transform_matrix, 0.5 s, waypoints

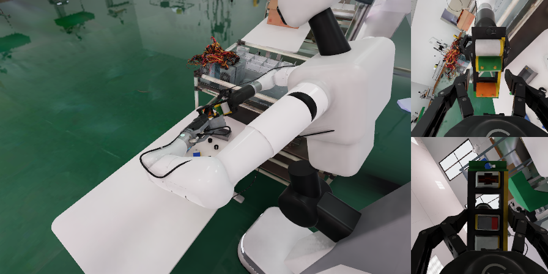R 383 104 392, 5 100 0, -55 2 -83, 64. L 354 157 415, 33 -91 -23, -55 1 -84, 60. Camera -136 689 997, 50 -49 -71, -69 -72 0
right matrix: 0.831 -0.554 0.049 0.383 -0.043 0.024 0.999 0.104 -0.555 -0.832 -0.004 0.392; gripper: 0.064
left matrix: -0.767 -0.549 0.331 0.354 -0.403 0.013 -0.915 0.157 0.498 -0.836 -0.231 0.415; gripper: 0.060

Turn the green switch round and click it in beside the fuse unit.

right matrix: 0.831 -0.554 0.051 0.384 -0.045 0.024 0.999 0.103 -0.554 -0.832 -0.004 0.392; gripper: 0.048
left matrix: -0.763 -0.552 0.337 0.365 -0.402 -0.003 -0.916 0.123 0.506 -0.834 -0.219 0.405
